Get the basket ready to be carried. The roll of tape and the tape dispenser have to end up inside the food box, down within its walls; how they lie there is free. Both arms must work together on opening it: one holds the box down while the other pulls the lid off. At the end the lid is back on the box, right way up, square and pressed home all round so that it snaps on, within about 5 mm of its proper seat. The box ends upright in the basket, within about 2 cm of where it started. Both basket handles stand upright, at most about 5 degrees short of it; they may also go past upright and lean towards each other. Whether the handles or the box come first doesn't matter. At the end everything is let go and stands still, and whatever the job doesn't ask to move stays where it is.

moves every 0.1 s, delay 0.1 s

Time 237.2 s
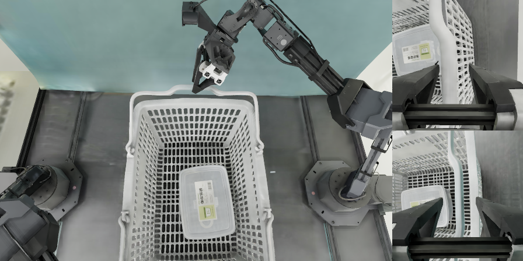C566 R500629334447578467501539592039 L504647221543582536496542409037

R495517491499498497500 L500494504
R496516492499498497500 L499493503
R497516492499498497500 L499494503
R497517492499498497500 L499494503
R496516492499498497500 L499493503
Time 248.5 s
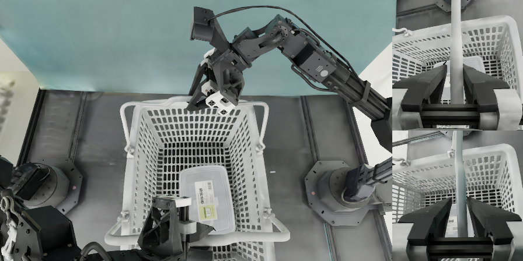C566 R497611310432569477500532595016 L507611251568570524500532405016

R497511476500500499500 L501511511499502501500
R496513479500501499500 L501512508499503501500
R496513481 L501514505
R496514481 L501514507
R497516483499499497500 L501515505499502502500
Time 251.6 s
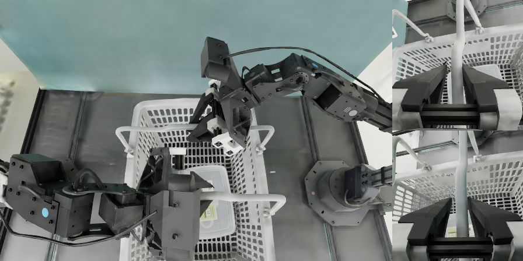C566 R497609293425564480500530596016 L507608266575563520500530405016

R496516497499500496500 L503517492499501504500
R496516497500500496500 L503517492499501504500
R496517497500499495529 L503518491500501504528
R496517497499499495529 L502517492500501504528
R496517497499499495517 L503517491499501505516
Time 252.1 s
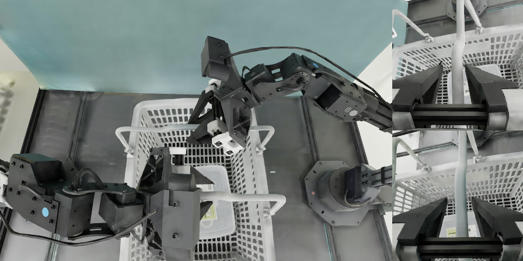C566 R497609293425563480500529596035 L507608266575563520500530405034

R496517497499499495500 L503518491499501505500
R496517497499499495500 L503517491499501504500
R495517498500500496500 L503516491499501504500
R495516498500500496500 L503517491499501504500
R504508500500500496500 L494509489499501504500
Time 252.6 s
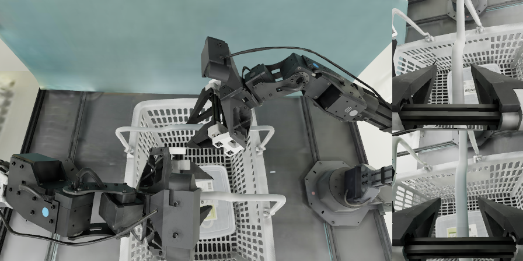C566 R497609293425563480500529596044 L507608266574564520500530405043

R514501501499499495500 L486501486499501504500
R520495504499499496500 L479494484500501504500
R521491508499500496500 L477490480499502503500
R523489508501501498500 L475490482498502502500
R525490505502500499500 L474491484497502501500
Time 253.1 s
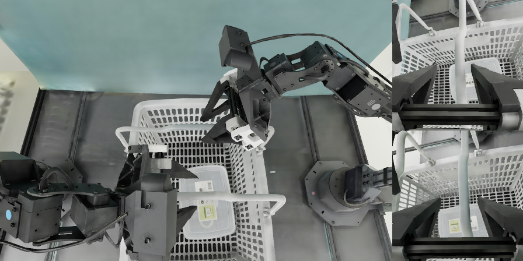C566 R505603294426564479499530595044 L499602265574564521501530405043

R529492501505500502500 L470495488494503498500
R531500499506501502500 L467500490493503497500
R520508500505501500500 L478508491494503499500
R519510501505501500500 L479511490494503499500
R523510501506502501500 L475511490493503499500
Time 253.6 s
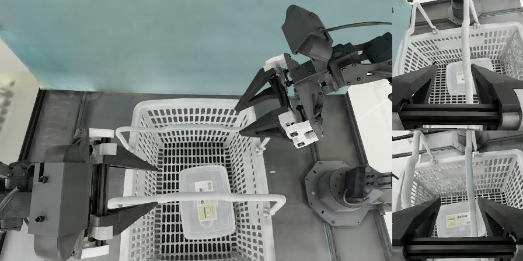C566 R520593293420558485498522598044 L484593266580558515503522402043

R518511502505502500500 L480511489495504500500
R519510501505502501500 L479510490495504499500
R521511501506501501500 L476512489494504499500
R515512502505501500500 L482513488495504500500
R514513502504502499500 L483513489496504500500
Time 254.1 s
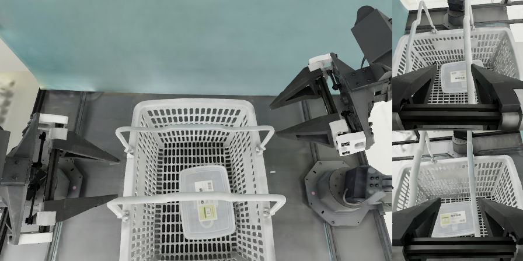C566 R534588291413549492497512599044 L470588268586550508503511401043

R512513503504502499500 L485514489496503501500
R511513503504501498500 L486514488496503501500
R503516505502501497500 L494516487498503502500
R499518506501501496500 L498518486499503503500
R497518506501501495500 L499519485499503504500
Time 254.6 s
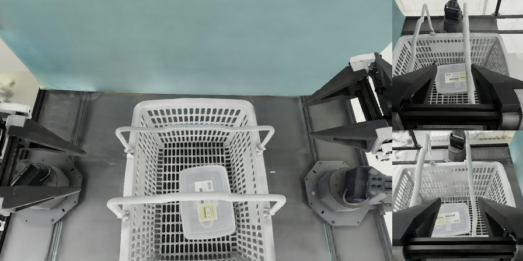C566 R545584289409542497498504600044 L460584270590543503502503400043

R496517506501501495500 L500518485500503504500
R494519507500501495500 L502518485500503504500
R493520507500501494500 L504520485501503505500
R492519507500501494500 L505520484501503506500
R492519507500501494500 L505520483501503506500
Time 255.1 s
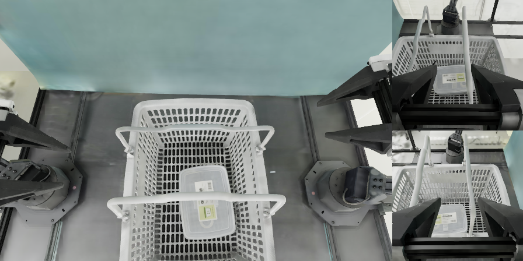C566 R550582289408539499499500600044 L455583270592539501501499400043

R491519507499501494500 L505520484501503505500
R488520508499501493500 L507521484502503506500
R485522508498501493500 L510521483502502506500
R484522509498501493500 L512522482503502507500
R484522508498500492500 L513523481503503507500
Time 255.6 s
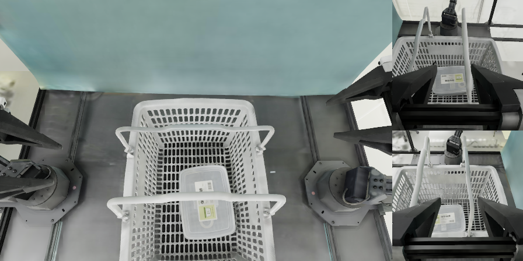C566 R552581288407537500500498600044 L452582271593537500501497400043

R483521508498500492500 L513522482503503507500
R483522508498500492500 L514522482503503507500
R483521508498500493500 L514522482503502508500
R483521508498500493500 L514522483504502507500
R483521509497501492500 L513522483504502507500
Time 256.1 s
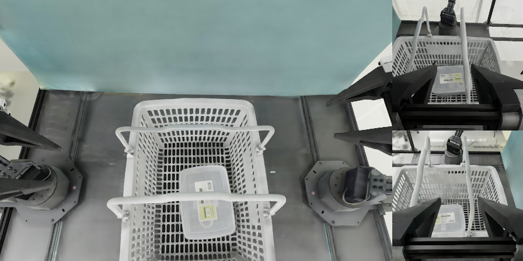C566 R552581288407537500499498600044 L452582271593538499500496400043

R483521509497501492500 L514521483503502507500
R483522509497501492500 L514522482503502507500
R482521509497501492500 L513522482503503507500
R483521508497501493500 L513522482503503507500
R482521508497501492500 L514523482503502508500
R483521507497500493500 L514522482503502507500
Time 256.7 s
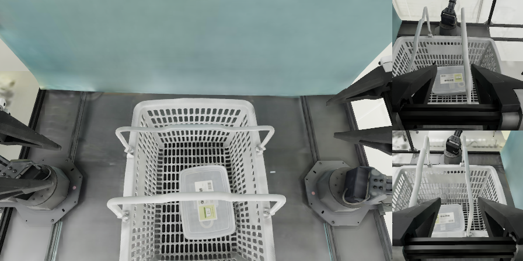C566 R553582289407537501500497600044 L452582271593537499501496400043

R500500500500500500500 L500500500500500500500
R500500500
R494505503 L504505495
R485512507498500495500 L512513487502501505500
R484513508498500494500 L514515484502502506500
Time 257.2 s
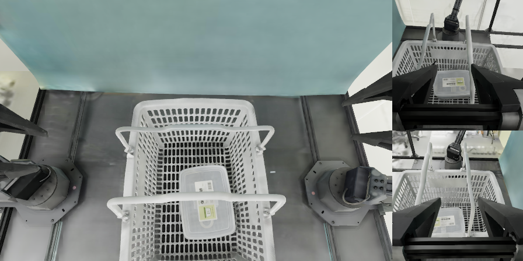C566 R557578287405532501500496600044 L448578275594533500502494400043

R484514508498501494500 L515515484502502506500
R484515508498501494500 L515516483502502506500
R483515508498500494500 L515516483503502506500
R482515507498500494500 L515516483503502506500
R482515507498500494500 L515516483503502506500
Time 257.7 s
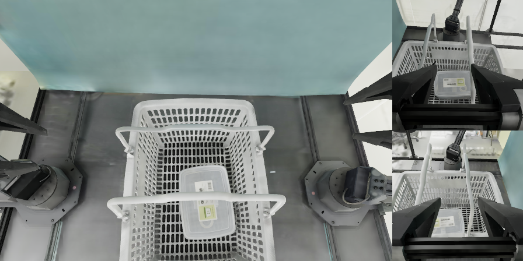C566 R557578287405531501500496600044 L448578275595532501503494400043

R483516508498500493500 L515516482502502506500
R483516507498500493500 L515516482502503506500
R482517507498500493500 L515517482502503506500
R482515507498500494500 L514517482502503506500
R482515506497500494500 L515517483503502507500
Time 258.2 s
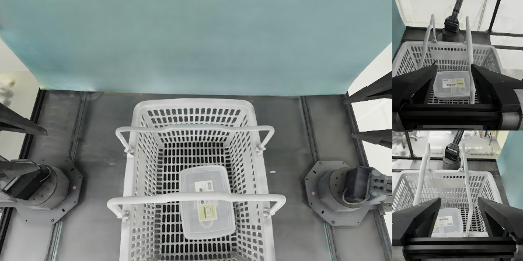C566 R557578287405532502501495600044 L448578275595532500502494400043

R482515506497500494500 L515518483503502507500
R483516506497500494500 L515517483503502507500
R483516506497499493500 L515517483503502506500
R482516507497500493500 L515516483503502506500
R482517508498500493500 L515517482503503506500
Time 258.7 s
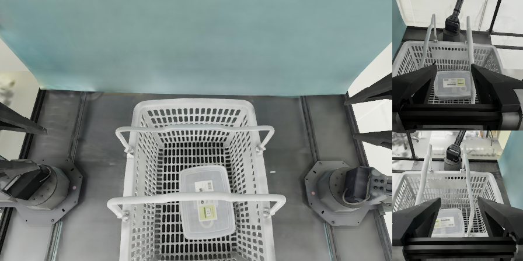C566 R557577287405531501500496600044 L448578275595532501503494400043

R482516508498500493500 L515517482503503506500
R481516509498500493500 L515517481502503506500
R482516508498500493500 L515517482503502507500
R482516509498500493500 L515518482503502507500
R482516509498501493500 L515517482502502506500
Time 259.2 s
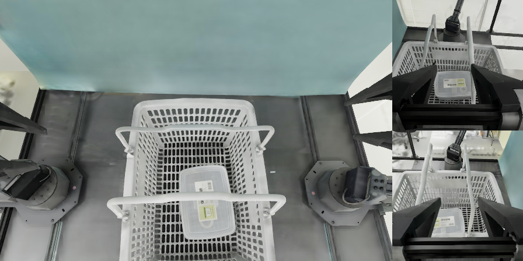C566 R557578286405532501500496600044 L448578275595532501503494400043

R482516509498501494500 L515517481502503506500
R481516508497500494500 L515517481502503506500
R481516507497500494500 L515518481503503507500
R481516508497500493500 L515518481503503507500
R482517508498500493500 L515518482503503507500
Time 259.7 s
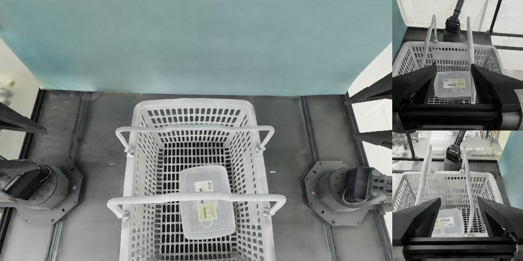C566 R557577287405531501500496600044 L448578275595532501503494400043

R481517508498500493500 L515517482503503506500
R482517508498500493500 L515517482502502506500
R482517508498500493500 L515517483502502506500
R482516508498500493500 L515517482503503506500
R482517508497500493500 L515518482503503507500
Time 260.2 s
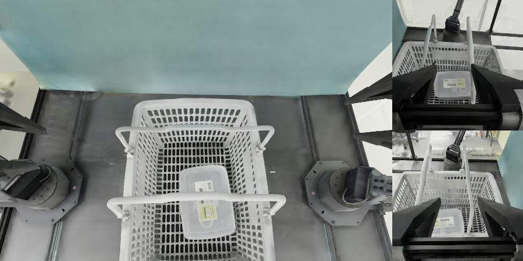C566 R557577287405531501500496600044 L448578275595532501503494400043

R481517508497500493500 L515518482503502507500
R481516509498500493500 L515517483503502506500
R481517509498501493500 L515517483503502506500
R482517509498501493500 L515517482502503506500
R481516508498500493500 L515517482502503506500
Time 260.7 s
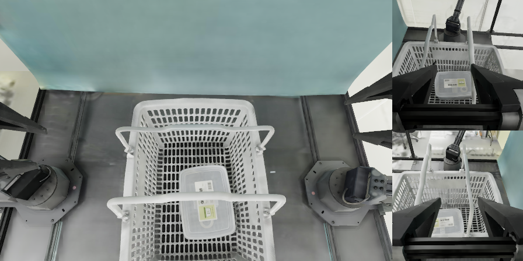C566 R557577287405531502500495600044 L448578275595532501503494400043

R481516507497500493500 L515518482502502507500
R481517507497500493500 L516519482503502507500
R481517508497500493500 L515518482503502507500
R481517507497499493500 L515517482503502506500
R481517507498500493500 L515517482503502506500
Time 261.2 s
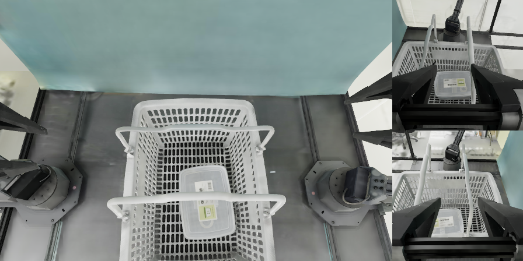C566 R557577287405531501500496600044 L448578275595532501503494400043

R481517509498500493500 L515517481502503506500
R481517508498500493500 L515518481502503507500
R481517507497500493500 L515518482502503507500
R481517508497500493500 L515518483503502507500
R481517508497500493500 L515517483503502506500
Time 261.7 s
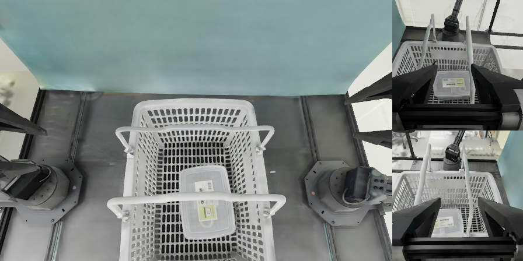C566 R557577287405531502500495600044 L448578275595532500502494400043

R481517508497500493500 L515517483503502506500
R481517508498500493500 L515517482502502506500
R481518509498500493500 L515517482503503506500
R481517508498500493500 L515518482503503507500
R482517509497501493500 L515518482502503507500
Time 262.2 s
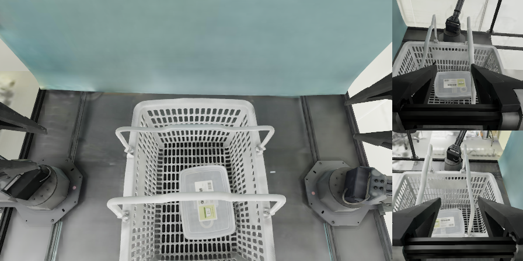C566 R557577287405531501500496600044 L448578275595532501503494400043

R481518509498501493500 L515517482502502506500
R482517508497500493500 L515517483503502506500
R482517507497500493500 L515517483503502506500
R482517508497500493500 L515518482503503507500
R482517508498500493500 L515518482502503507500
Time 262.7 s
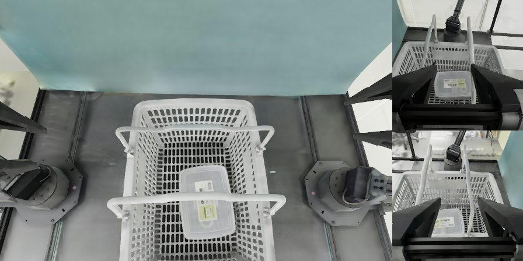C566 R557577287405531501500496600044 L448578275595532501503494400043

R482517508498500493500 L515517482502503506500
R482517509498500493500 L515517483503502506500
R482517509498500493500 L515517482503502506500
R482517509498501493500 L515518482503502507500
R482517509498501493500 L515518482502503507500
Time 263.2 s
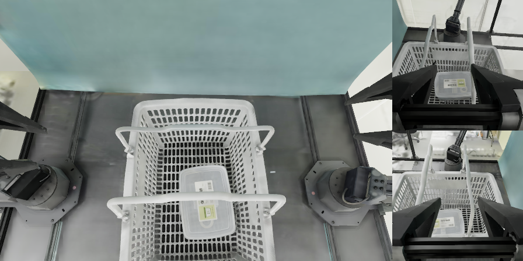C566 R557577287405531501500495600044 L448577275595532501503494400043

R481517507497500493500 L515518482502503507500
R481516507497500493500 L515517482502502506500
R481516507497500493500 L515517483503502506500
R481517507497500493500 L515517482503502506500
R481517507497500493500 L515518482503503507500
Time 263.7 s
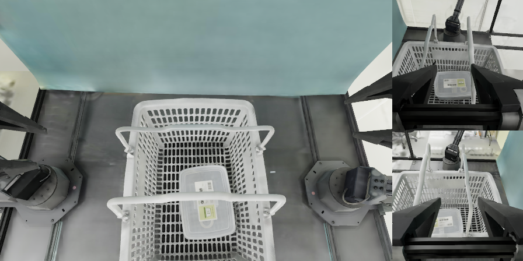C566 R557577287405531502501495600044 L448578275595532501503494400043

R481517507497500493500 L515518481503503507500
R481517507497500493500 L515517482503503506500
R481517507497499493500 L515517482503502506500
R481517507497499493500 L515517482502502506500
R481517508497500493500 L515518482502503507500
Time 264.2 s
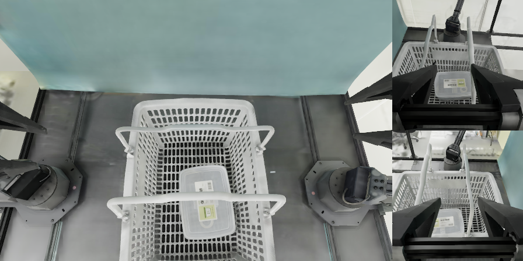C566 R557577287405531501500496600044 L448577275595532501503494400043

R481517509498501493500 L515518482503503507500
R481517509498500493500 L515517482503502506500
R481517507497500493500 L515517483503502506500
R481517508497500493500 L515518482503503507500
R481517508498500493500 L515518482502503507500
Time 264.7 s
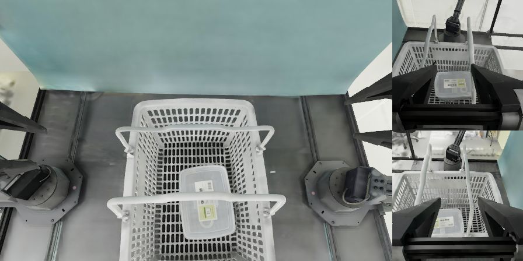C566 R557577287405531502500495600044 L448578275595532501503494400043

R481517508497500493500 L515517482502502506500
R481517508497500493500 L515517483503502506500
R481517508498500493500 L515517482503502506500
R481517508498500493500 L515518481502503507500
R481517508498500493500 L515518481503503507500
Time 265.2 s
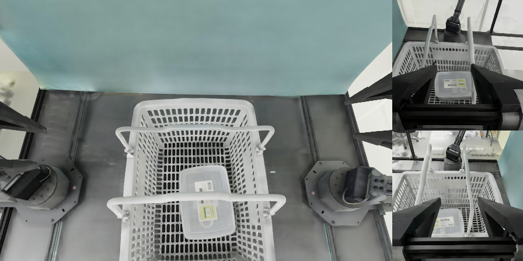C566 R557577287405531502500496600044 L448577275595532501503494400043

R481517508497500493500 L515518482502503507500
R481517508497500493500 L515517482503502506500
R481517508498500493500 L515517483503502506500
R481517508498500493500 L515517483503502506500
R481517508498500493500 L515518482502503507500
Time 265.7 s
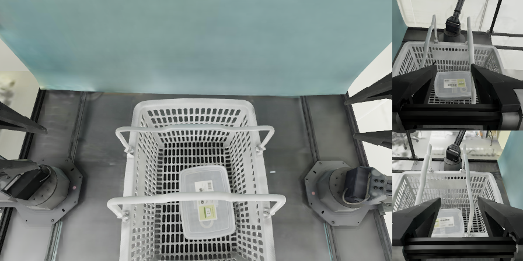C566 R557577287405531501500496600044 L448577275595532501503494400043

R481517508497500493500 L515518482502503507500
R481517508497500493500 L515517482503502506500
R481517508498500493500 L515516483503502506500
R481517508498500493500 L515517482503503506500
R481517508498500493500 L515518481502503507500
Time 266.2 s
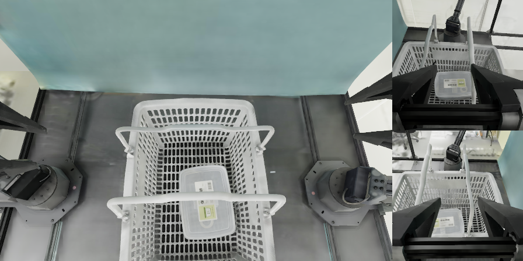C566 R557577287405531501500496600044 L448578275595532501503494400043

R481517508497500493500 L515518482502503507500
R481517508497500493500 L515517483503502506500
R481517508498500493500 L515517483503502506500
R481517508498500493500 L515517483503502506500
R481517508498500493500 L515518482503503507500
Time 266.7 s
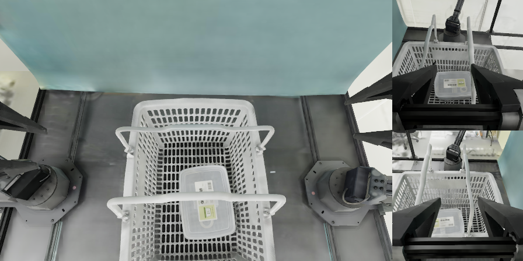C566 R557577287405531501500496600044 L448577275595532501503494400043

R481517508497500493500 L515518482502503507500
R481517508497500493500 L515518482502502507500
R481517508498500493500 L515517483503502506500
R481517508498500493500 L515517482503502506500
R481517508498500493500 L515517482502502506500
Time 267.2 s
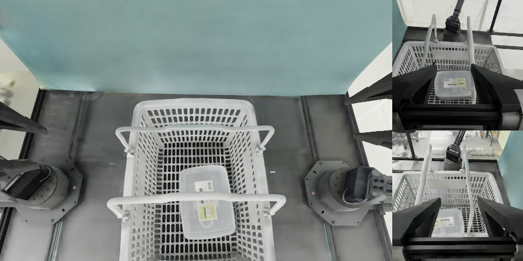C566 R557577287405531501500496600044 L448578276595532501503494400043

R481517508497500493500 L515517481502503506500
R481517508497500493500 L515518481503503507500
R481517508498500493500 L515518482503503507500
R481517508498500493500 L515518481503503507500
R481517508498500493500 L515517482503503506500
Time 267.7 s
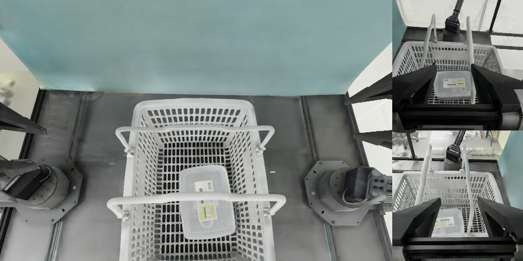C566 R557577287405531501500496600044 L448578275595532501503494400043

R481517508497500493500 L515517482502502506500
R481517508497500493500 L515517482502502506500
R481517508498500493500 L515518482503503507500
R481517508498500493500 L515518482503503507500
R481517508498500493500 L515518482503502507500
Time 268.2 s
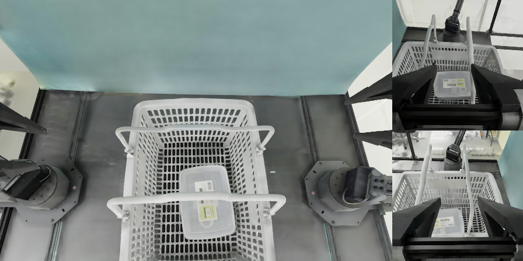C566 R557577287405531501500496600044 L448578275595532500502494400043

R481517508497500493500 L515517483503502506500
R481517508497500493500 L515517483503502506500
R481517508498500493500 L515517482502503506500
R481517508498500493500 L515517481502503506500
R481517508498500493500 L515518481502503507500
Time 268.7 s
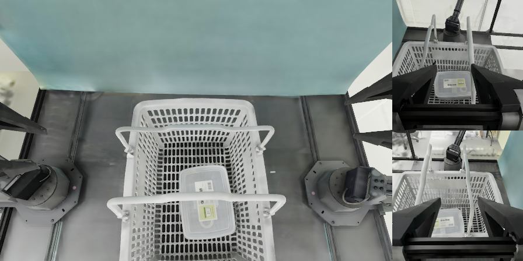C566 R557577287405531501500496600045 L448578275595532501503494400043

R481517508497500493500 L515518482503502507500
R481517508497500493500 L515517482503502506500
R481517508498500493500 L515517483503502506500
R481517508498500493500 L515518482502503507500
R481517508498500493500 L515518482502503507500
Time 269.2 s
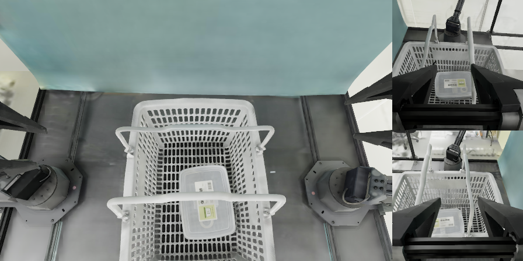C566 R557577287405531501500496600045 L448578275595532501503494400043

R481517508497500493500 L515517482502503506500
R481517508497500493500 L515516482503502506500
R481517508498500493500 L515517482503502506500
R481517508498500493500 L515517483503502506500
R481517508498500493500 L515517482502503506500
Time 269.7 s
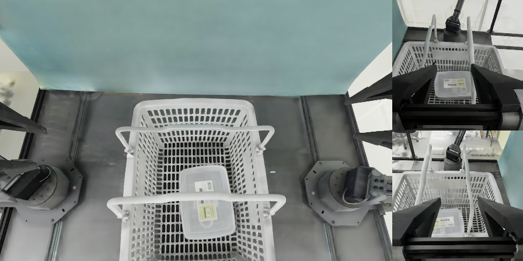C566 R557577287405531501500496600045 L448578275595532501503494400043

R481517508497500493500 L515518482502503507500
R481517508497500493500 L515518482503503507500
R481517508498500493500 L515518483503502507500
R481517508498500493500 L515517483503502506500
R481517508498500493500 L515517483503502506500
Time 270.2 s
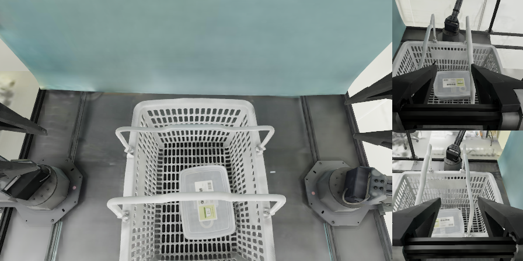C566 R557577287405531501500496600045 L448578275595532500502494400043

R481517508497500493500 L515517482503502506500
R481517508497500493500 L515517482502503506500
R481517508498500493500 L515518481502503507500
R481517508498500493500 L515518482502502507500
R481517508498500493500 L515518483503502507500
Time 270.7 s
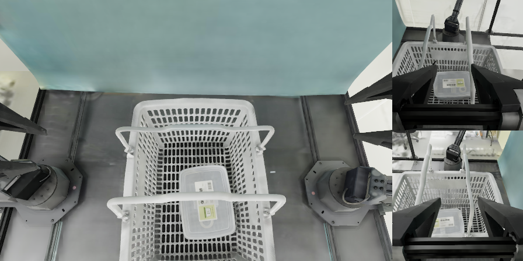C566 R557577287405531501500496600045 L448578275595532500502494400043

R481517508497500493500 L515517483503502506500
R481517508497500493500 L515517482502502506500
R481517508498500493500 L515517482503503506500
R481517508498500493500 L515518481503503507500
R481517508498500493500 L515518481502503507500
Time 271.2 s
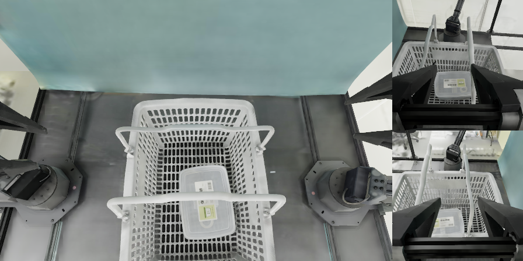C566 R557577287405531501500496600045 L448578275595532501503494400043

R481517508497500493500 L515518482502503507500
R481517508497500493500 L515517482503503506500
R481517508498500493500 L515517483503502506500
R481517508498500493500 L515517483503502506500
R481517508498500493500 L515518482503502506500
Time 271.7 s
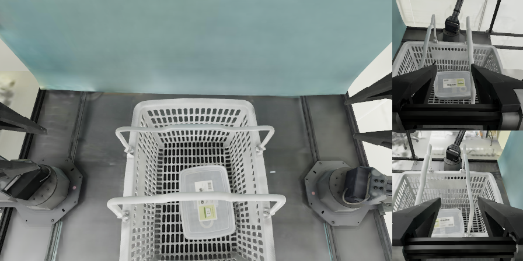C566 R557577287405531501500496600045 L448578275595532501503494400043

R481517508497500493500 L515518482503502507500
R481517508497500493500 L515519481503503507500
R481517508498500493500 L515518481502503507500
R481517508498500493500 L515518481502503507500
R481517508498500493500 L515517482503503506500
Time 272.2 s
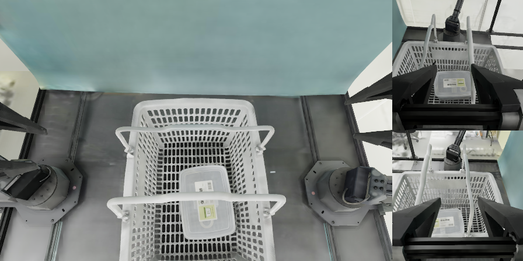C566 R557577287405531501500496600045 L448578275595532501503494400043

R481517508497500493500 L515517482503502506500
R481517508497500493500 L515517483503502506500
R481517508498500493500 L515518482503502507500
R481517508498500493500 L515518482502503507500
R481517508498500493500 L515517481502503506500
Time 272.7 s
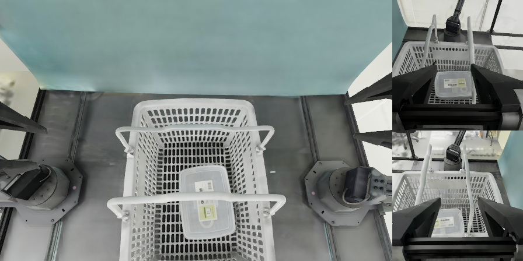C566 R557577287405531501500496600045 L448578275595532501503494400043

R481517508497500493500 L515517482502503506500
R481517508497500493500 L515517483503502506500
R481517508498500493500 L515518482503502507500
R481517508498500493500 L515518483503502507500
R481517508498500493500 L515518482503503507500
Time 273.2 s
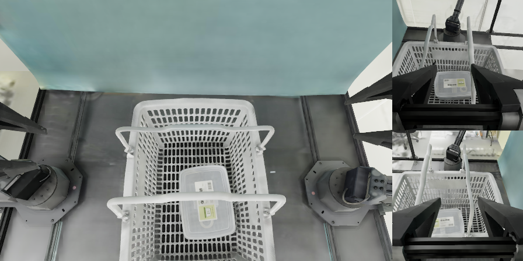C566 R557577287405531501500496600045 L448578275595532501503494400043

R481517508497500493500 L515517482502503506500
R481517508497500493500 L515517482502502506500
R481517508498500493500 L516517483503502506500
R481517508498500493500 L515518482503502507500
R481517508498500493500 L515518482503502507500
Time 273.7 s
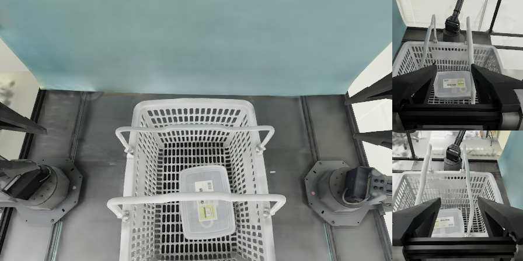C566 R557577287405531501500496600045 L448578275595532501503494400043

R481517508497500493500 L515517482502503506500
R481517508497500493500 L515517481502503506500
R481517508498500493500 L515517481502503506500
R481517508498500493500 L515518483503502507500
R481517508498500493500 L515518483503502507500
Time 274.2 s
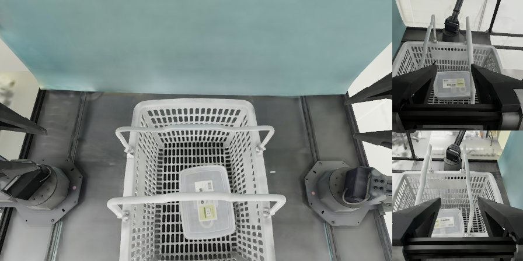C566 R557577287405531501500496600045 L448578275595532500502494400043

R481517508497500493500 L515517483503502506500
R481517508497500493500 L515517483503502506500
R481517508498500493500 L515517482503503506500
R481517508498500493500 L515518482503503507500
R481517508498500493500 L515518481502503507500
